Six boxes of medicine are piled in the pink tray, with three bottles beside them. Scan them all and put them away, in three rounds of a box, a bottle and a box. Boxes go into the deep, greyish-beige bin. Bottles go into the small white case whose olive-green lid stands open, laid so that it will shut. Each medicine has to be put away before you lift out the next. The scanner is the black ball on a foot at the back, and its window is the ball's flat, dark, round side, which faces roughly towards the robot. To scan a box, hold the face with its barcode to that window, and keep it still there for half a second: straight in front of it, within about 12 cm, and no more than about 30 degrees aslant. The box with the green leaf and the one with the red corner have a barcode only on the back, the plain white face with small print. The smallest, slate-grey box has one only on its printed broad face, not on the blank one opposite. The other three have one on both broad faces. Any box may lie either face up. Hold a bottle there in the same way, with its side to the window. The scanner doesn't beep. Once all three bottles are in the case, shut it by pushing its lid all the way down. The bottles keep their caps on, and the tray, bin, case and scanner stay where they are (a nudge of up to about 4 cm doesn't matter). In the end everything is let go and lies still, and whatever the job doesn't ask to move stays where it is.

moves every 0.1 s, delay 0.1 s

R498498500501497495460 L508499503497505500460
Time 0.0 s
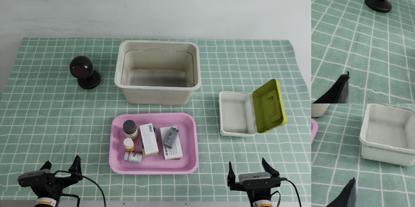C563 R576687295501541591598482507100 L425684296500541591597478510100

R496497501501493491460 L516498507494509499460
R494495501502489485473 L527495512491514499472
R493493501503487482492 L534490517491517499491
R493491502504486479500 L539488519491518499500
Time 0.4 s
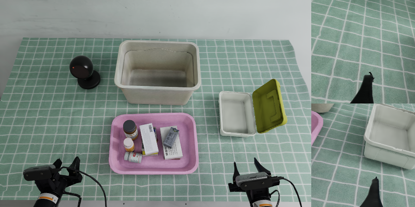C563 R575686295498541591595473514059 L430685297509551586598479502059

R493489502505486478500 L541488519490517500500
R492488503505486478500 L542489519491515500500
R492487503505486478500 L543490519491513501500
R492487503506486478500 L543491518492511502500
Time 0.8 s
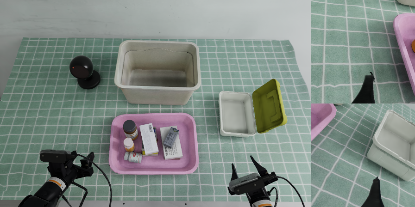C563 R572685296493539592583452527058 L443684302525562574597479485058

R491487503506486478500 L542492518493510502500
R491488503506486478500 L541494516493509503500
R491487503505486478500 L541497515492509504500
R491488503505485478500 L542497514492508504500
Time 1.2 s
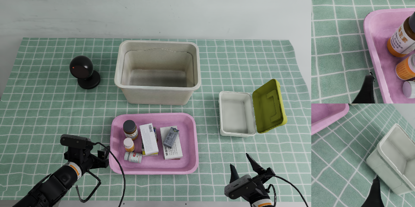C563 R569683296487538592564433537058 L456681307532569565595481475058

R491488502506485479500 L542498513493507504500
R491489502506486479500 L541499512493506505500
R492490502505486478500 L541499512494505505500
R492491502505487478500 L541499512495505506500
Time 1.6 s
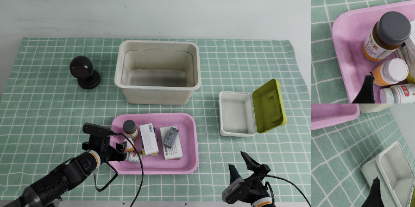C563 R566680297480537591540419542058 L470681312533576556593483468058

R492491502505487478500 L541499511496505506500
R491492502505487478500 L541499511496504506500
R491492502505487478500 L541500511496504506500
R491492502505486478500 L541500510497503506500
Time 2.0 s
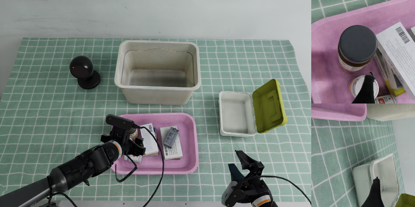C563 R563678297475538589513410542058 L484681315531581550592488463058

R491492502505486478500 L541500510497503506500
R491492502505487478500 L541500509497503506500
R492493502506487478500 L541500509498503507500
R492494502506488479500 L539501508498502506500
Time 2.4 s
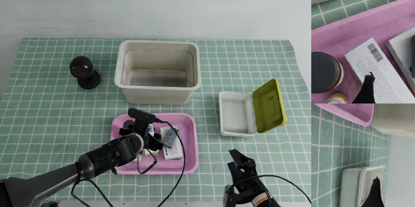C563 R559675297470540587485408537058 L497681319527584547591493460058

R493494502505489482500 L534502506498502506500
R494495502504491484500 L528502505498502505500
R495495502503493487500 L523501503499502504500
R496496501503494488500 L519501502499501503500
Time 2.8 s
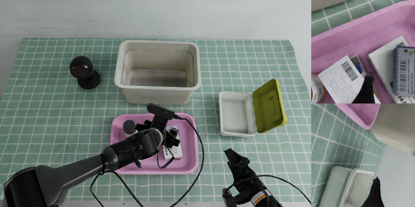C563 R557674298467542585464412529058 L508681322523586546591498458058

R497496501503495490500 L516501501
R497497501502496491500 L513501501499501502500
R497497501502497493500 L512501500
R497497501501497493500 L511501500
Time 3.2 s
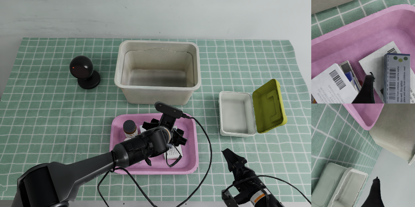C563 R556674298466543584453415524058 L513681323522586545590500457058

R498498501501498495500 L509501499
R495497501502495492500 L506501498
R493496501503493488500 L504501498
R494496501502494490500 L503501498
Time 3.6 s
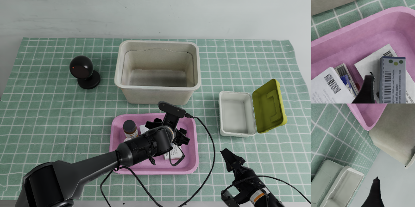C563 R555673298465544583446418520058 L515682323521587545590501457058

R498497501502497493500 L503501498
R500498501501500496500 L503501498
R500498502 L502500498
R500498502
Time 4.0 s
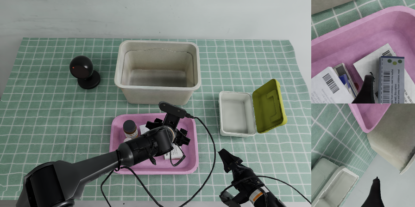C563 R554673298464545582440422517058 L515682323521587545590500457058

R500498501
hold
hold
hold
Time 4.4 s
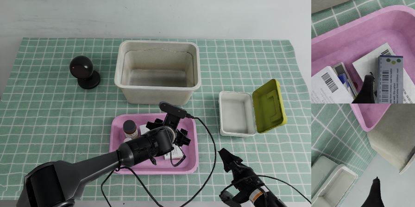C563 R554672298465545582439423516058 L515682322521587545590500457058

hold
hold
hold
R500500500 L501508501500501501500
L503516502
